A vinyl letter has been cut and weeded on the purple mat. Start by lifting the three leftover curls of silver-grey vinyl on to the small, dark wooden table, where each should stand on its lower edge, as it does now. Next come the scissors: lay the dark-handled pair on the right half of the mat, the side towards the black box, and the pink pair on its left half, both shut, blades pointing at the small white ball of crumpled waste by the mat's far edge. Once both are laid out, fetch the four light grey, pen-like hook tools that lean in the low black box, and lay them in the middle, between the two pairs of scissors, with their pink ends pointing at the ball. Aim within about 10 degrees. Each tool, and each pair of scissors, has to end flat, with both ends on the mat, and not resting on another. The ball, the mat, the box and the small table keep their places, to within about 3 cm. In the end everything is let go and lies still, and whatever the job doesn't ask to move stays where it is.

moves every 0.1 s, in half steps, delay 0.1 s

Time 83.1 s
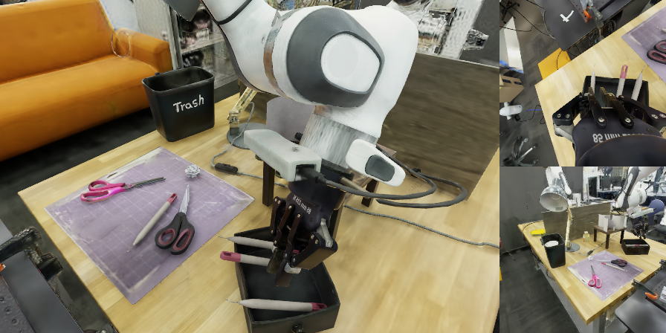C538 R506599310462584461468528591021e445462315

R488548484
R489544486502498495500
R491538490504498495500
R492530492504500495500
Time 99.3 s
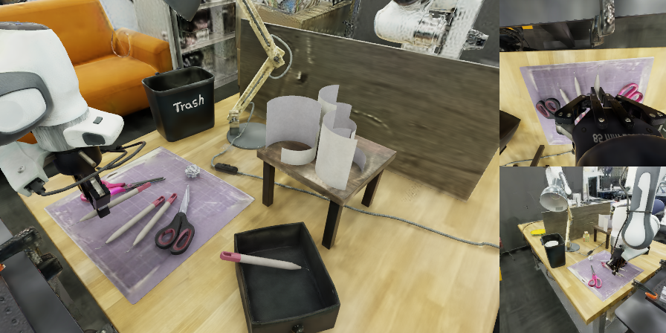C538 R422615358499600501428499570012e411448323

R514546522
R510530522
R506518520
R507514518
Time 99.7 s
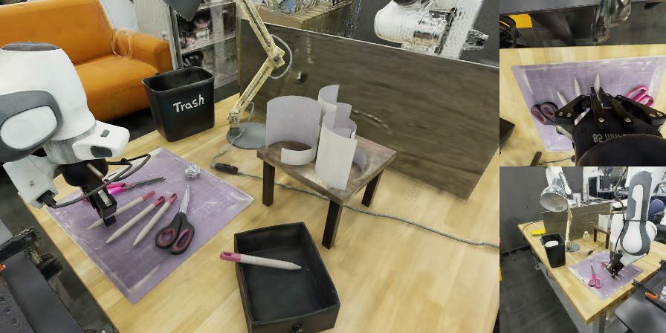C538 R424621358500600500428500570012e412453329

R504512515
R503510508
R498506504
hold
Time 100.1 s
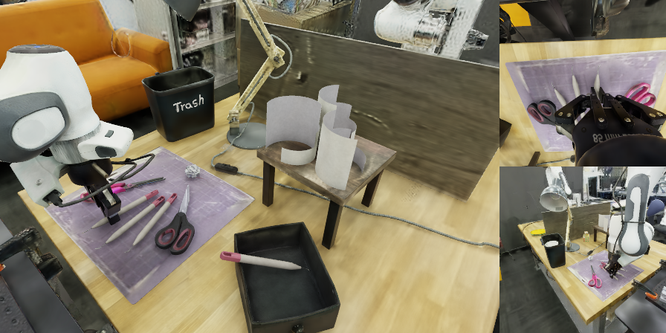C538 R424622361500600501429500570012e413455330

hold
hold
hold
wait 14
R501498498502500501514
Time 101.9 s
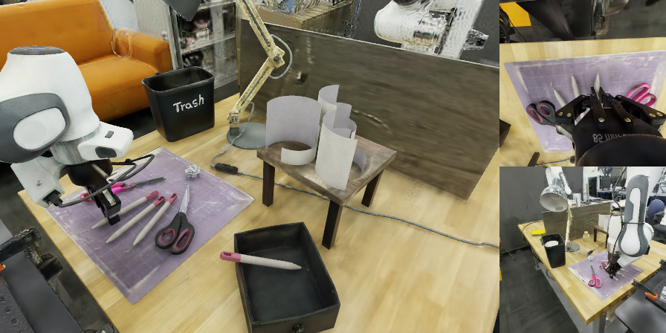C538 R424623361501600500429500570012e412455331

R499498497500500500510
R499498497500500500510
hold
R500476500
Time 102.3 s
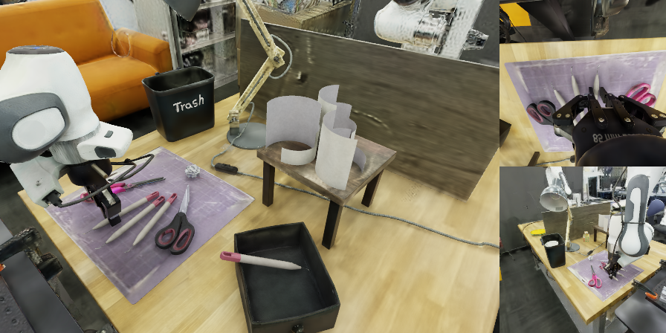C538 R424623361501600501429500570022e412455330

R500454500
R520422489499504502506
R539398476497508503506
R582390453492520508500
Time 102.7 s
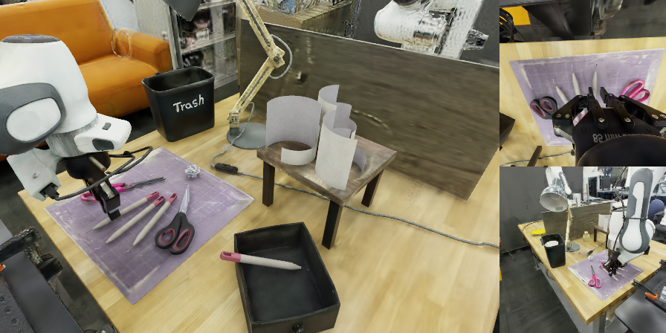C538 R425617361501600502429499571026e412451325

R616390436489528510500
R644406422487534514500
R655422418489534515500
R657442419490534517500
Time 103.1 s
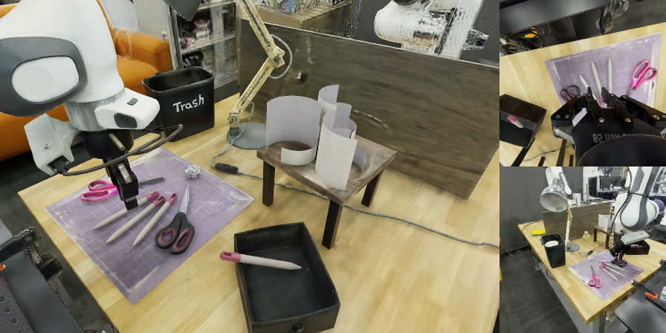C538 R443603353497600498442500581028e414440308

R655456427490534517500
R654470435491534520500
R656478440493536521500
R659490444495534522500
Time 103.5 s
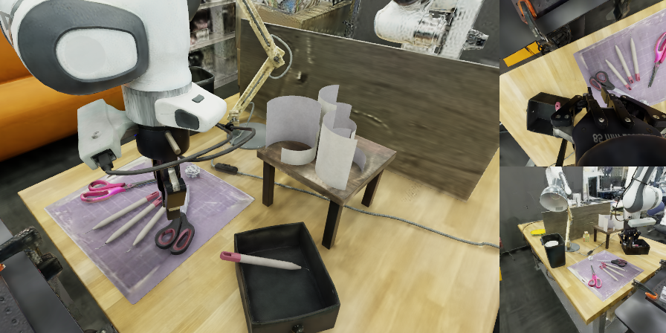C538 R467594339490599495459501591028e419438298

R661500445495534522500
R648514452495528520500
R635522462496522518500
R607532476500512515500
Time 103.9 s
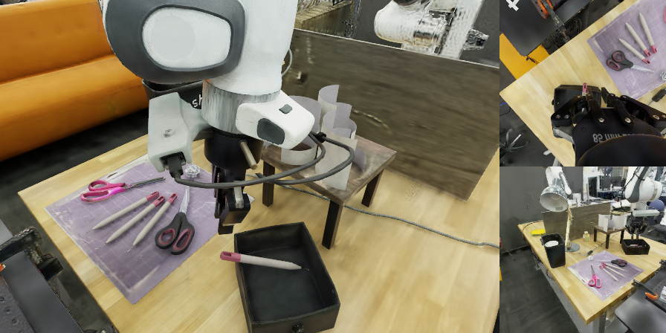C538 R490591327483598495477501597028e427440297

R586536488501506513500
R554532502501500512500
R530526511500498509500
R515518515501498507500
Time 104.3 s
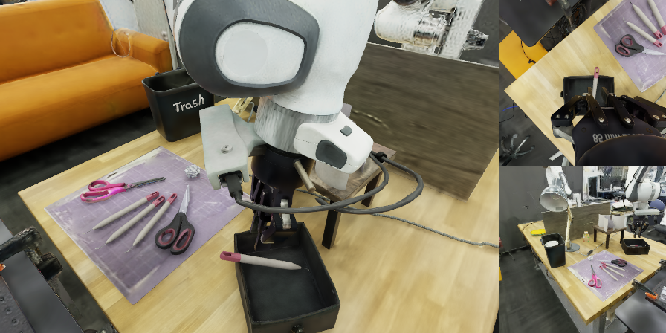C538 R502593323480598495483501598028e435445299

R508514517503498508500
R503510517503498508500
R503510517503498508500
R505510513502498505500
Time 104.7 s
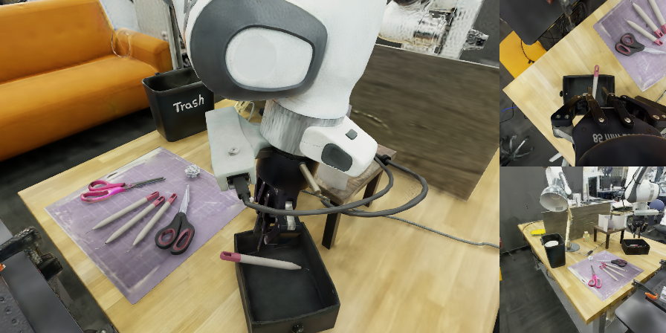C538 R502594323478598495482501598028e436446300

R505510509
R502506505
hold
hold
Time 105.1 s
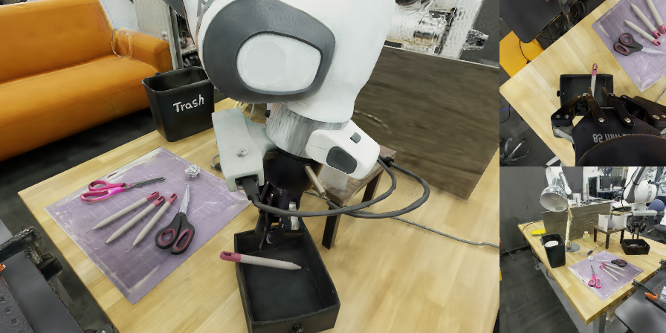C538 R503595325476597496482500598028e438448302

R499496497
R499496497
R499496497
R497496497
R496496498
R496496498
R496496500
R496496500
R496496498
R496496498
R496498498
R496498498
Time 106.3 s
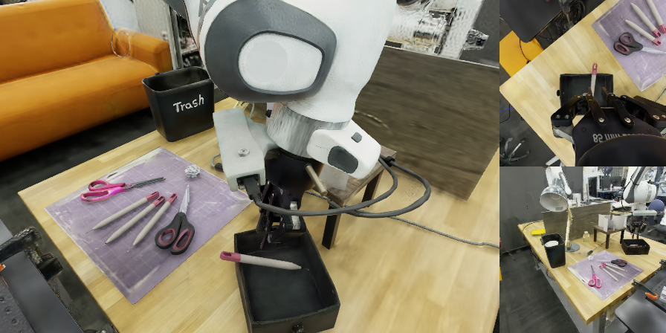C538 R503595325477597496482500598028e438448302

R496500498
hold
hold
hold
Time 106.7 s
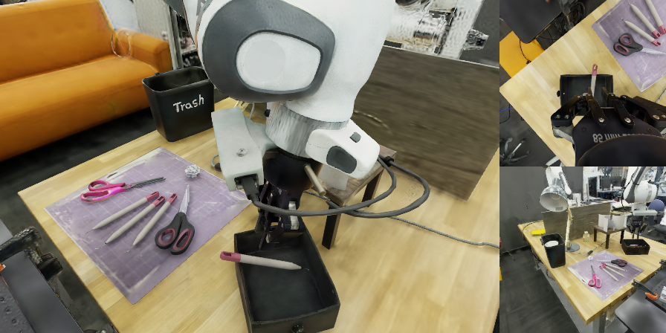C538 R503595325476597496482500598028e438448302

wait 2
R498522499
R494540499501502498500
R494548499
R497556501
R501558503
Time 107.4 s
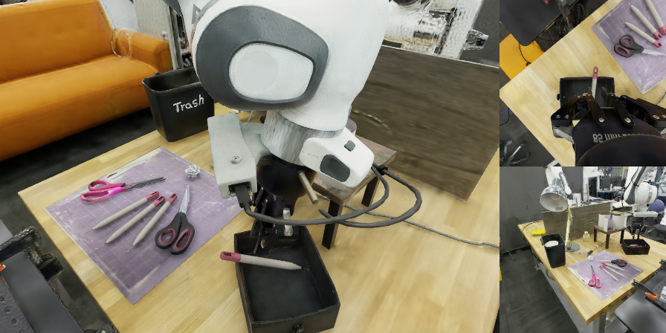C538 R501597324476597496483499598028e438448302

R505554504
R506548505
R506540505
R508538506
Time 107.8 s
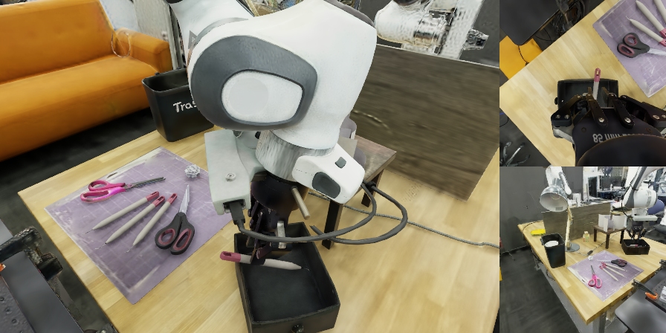C538 R499603324475597496483500599028e440450304

R508536506
R508536506
R506536505
R509530504
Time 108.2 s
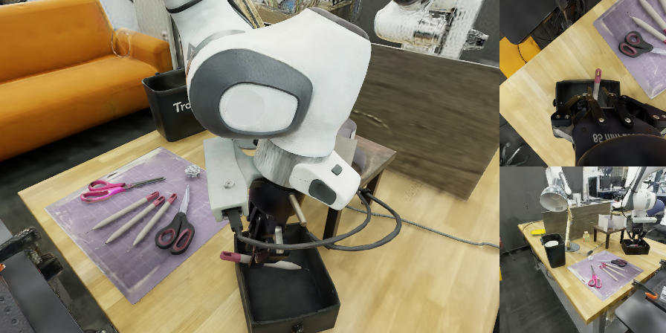C538 R499605324476597496483500598028e441452305

R509526504
R511520505
R511518505
R511518505
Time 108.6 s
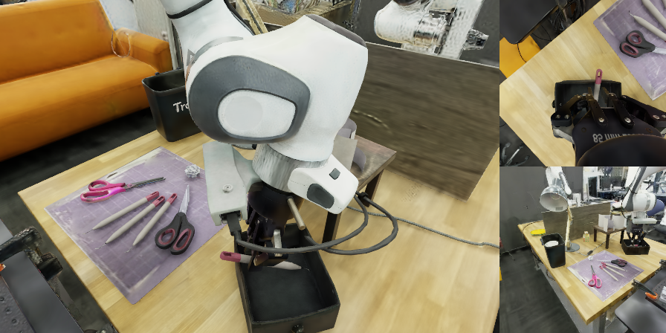C538 R499606323476597496483500598028e442452305

R511518505
R509516504
R507514503
R505508502
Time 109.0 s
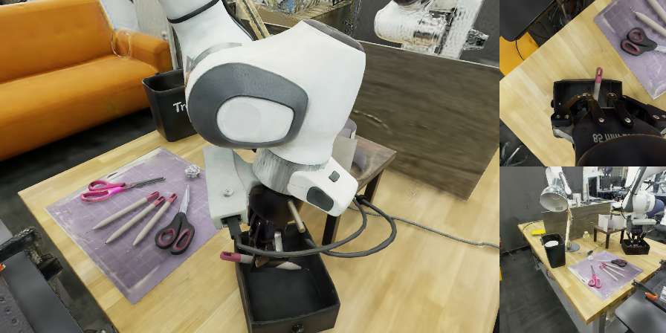C538 R499608324477597496483500598028e443453305

R505502502
R505498502
R505498502
R504498502
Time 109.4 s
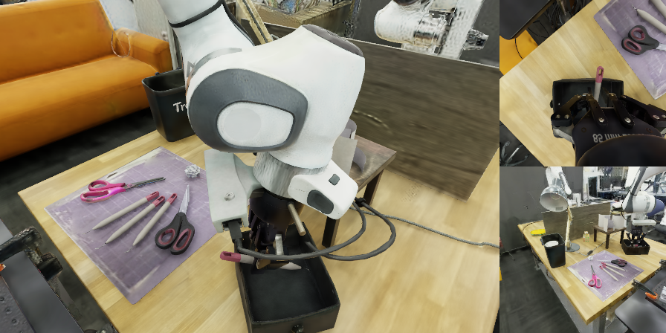C538 R500609324477597496483500598028e443454306

hold
hold
R498500499499502502472
R496500498499502502472
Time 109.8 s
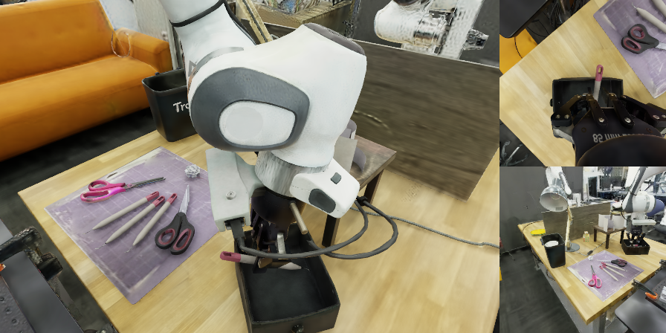C538 R500609324478597497483499598026e443454306

R498500499499502502475
R498500499499500502486
R498498499499500502488
R498498499499500502488
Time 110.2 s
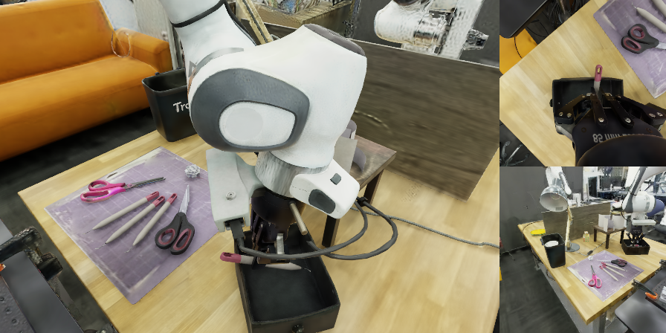C538 R500609324478597497483499599012e443454306

R490476498499500502488
R484454497
R469410495
R458366492
R434348497498474495490
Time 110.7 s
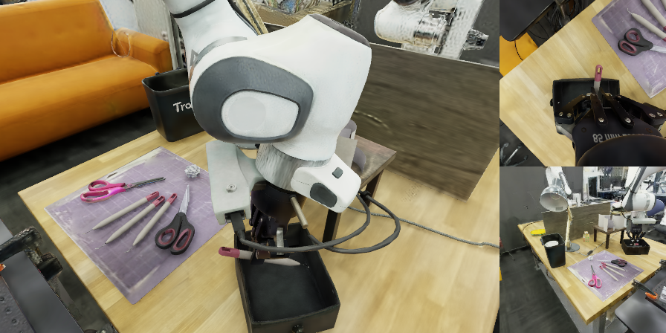C538 R500605325476597497483499598012e441451304

R412348505500452491490
R396380517501426487490
R388414525506408487490
R388448529508398486490
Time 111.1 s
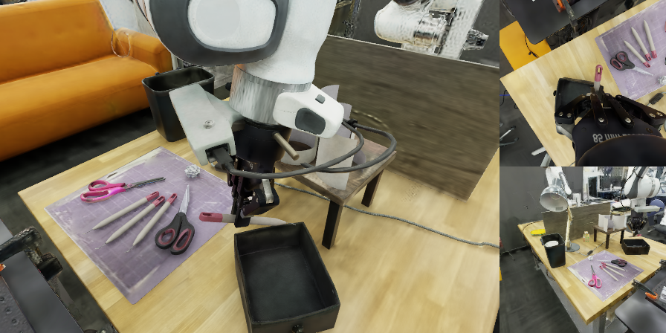C538 R492586328480598492459499591012e427440297

R396472532510392487490
R407488537513390486490
R411498541515390487490
R417504544518390488490
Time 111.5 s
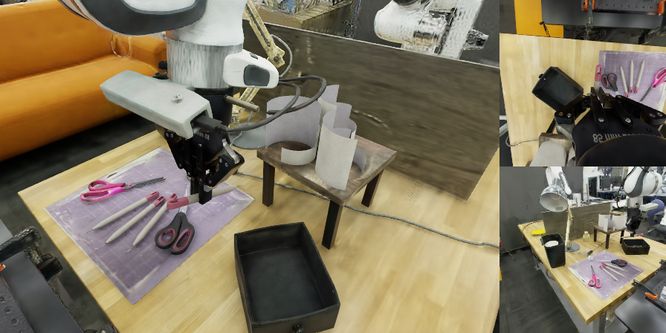C538 R478582334489599488418498557012e416435292

R419508545520388489490
R421512546519388491490
R422516546520388494490
R423520549519388497490
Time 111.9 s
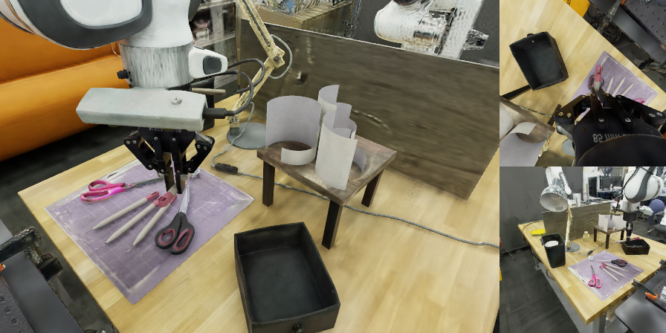C538 R467585342497600493400497504012e412434292

R423522551520390500490
R426528552519390502490
R428534553519390502490
R432542553517390506490
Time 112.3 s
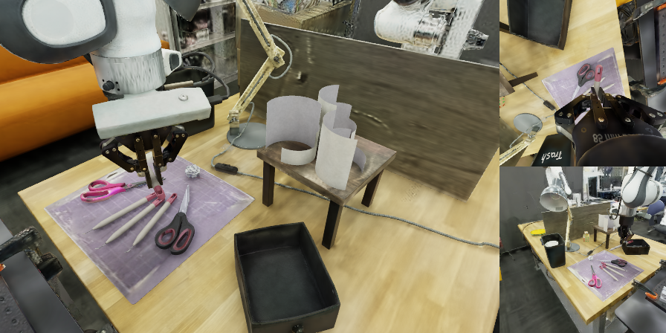C538 R456588350496600500414496449012e410434294

R435546552515390505490
R441550553513390506490
R447552555512390508490
R451556557509392509490
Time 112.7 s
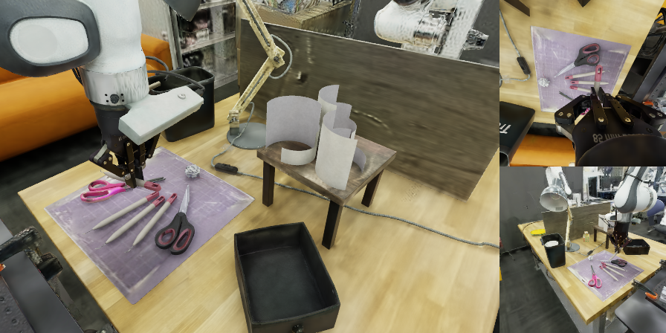C538 R444594358489599502455497411012e412437301

R453558556506392511490
R451562555503392512490
R452564553501390513490
R452576553499396513490
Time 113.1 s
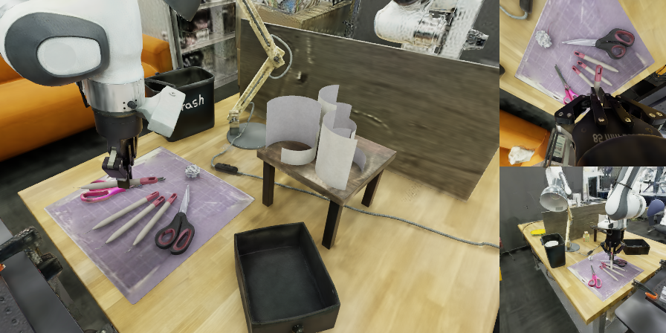C538 R435602365483599497509499400012e417442310

R450588554497402512490
R461594544496430509490e560580577
R469596534498456505490e557580569
R484578521498476504490
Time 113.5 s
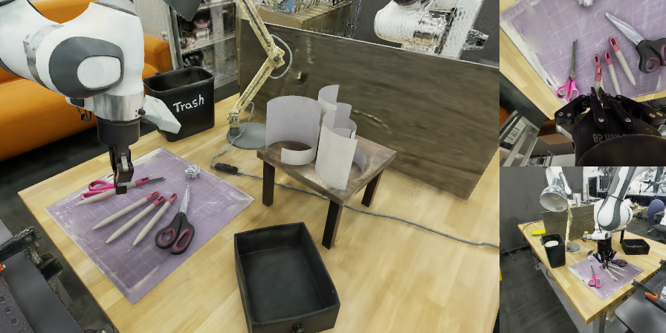C538 R428613372481597488551499414012e424451320

R497558512502488501490
R504534511503494499490
R506516511503496497490
R504504511504496495490
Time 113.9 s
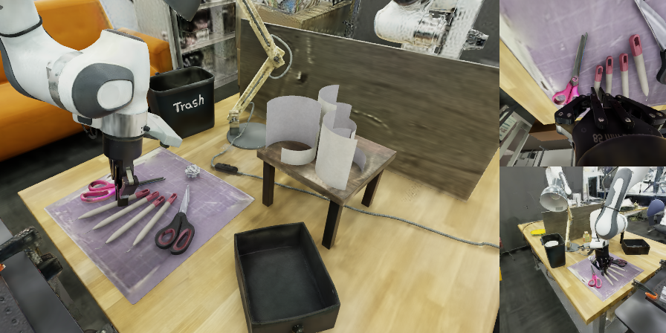C538 R426622373479597484557499418012e429458326

R503500508504496495490
R502500505504498495490
R501500503504498495490
R501500503
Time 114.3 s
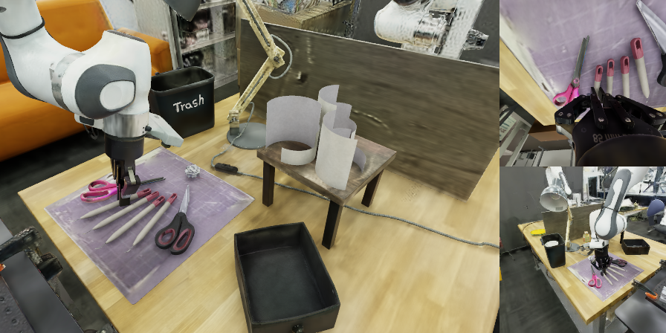C538 R427622374480597485557499418012e429459327

hold
R497500497
R497500497
R497500497
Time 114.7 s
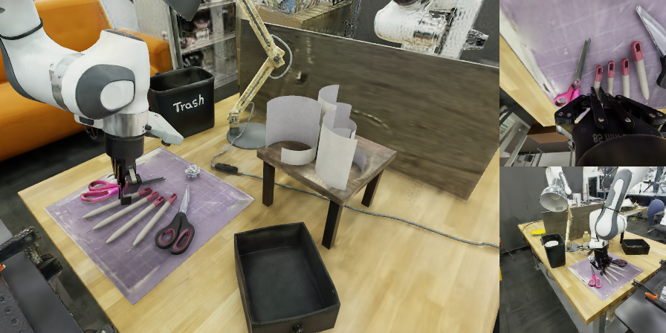C538 R427622375481597486558500418012e429459327

R497500497
R497500497500500500514
R497498497500500500510
R497498497500500500510
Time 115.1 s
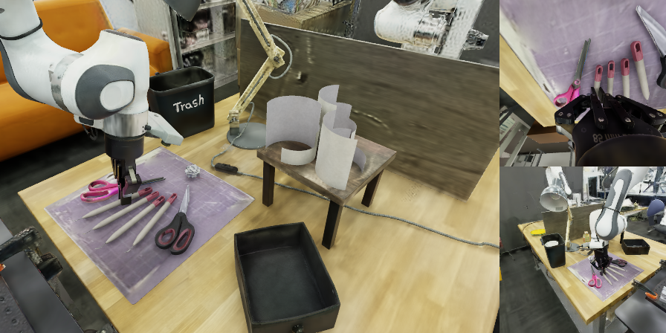C538 R427622375481597486558500418016e429459327

R497498497
R498480499
R500462500e502474470
R505428504500500500529e496454450
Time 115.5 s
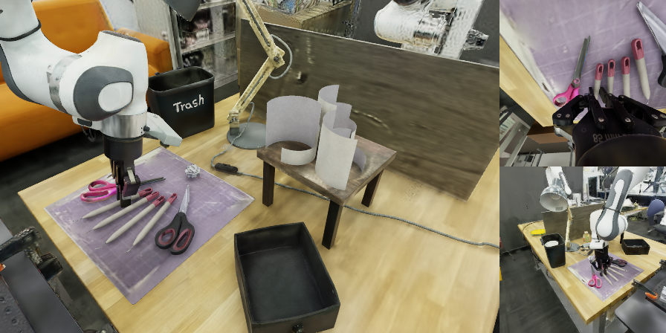C538 R426622375481597486558500418021e429458326

R511398505500500500529
R523374508497500501525
R530358511496500500515
R529364513496500500505
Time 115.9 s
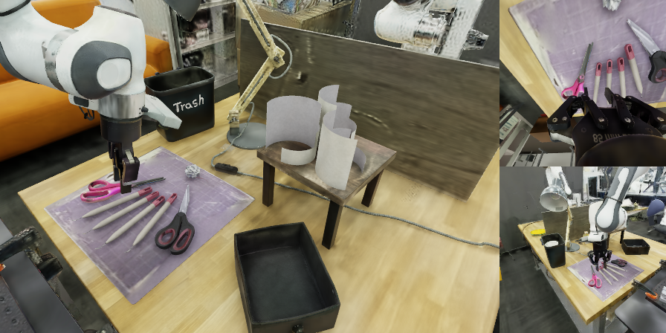C538 R428611378481598488557501418047e428452320

R524376515
R518400514
R511420514496498505500
R505448509497496507500
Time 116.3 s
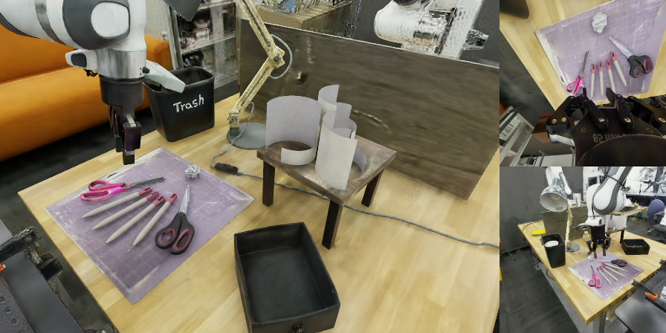C538 R432595381484598488556499417050e422444312

R500468504496496509500e505494485
R496482500496496509500e510498491
R498486499496496509500
R500490500497496507500
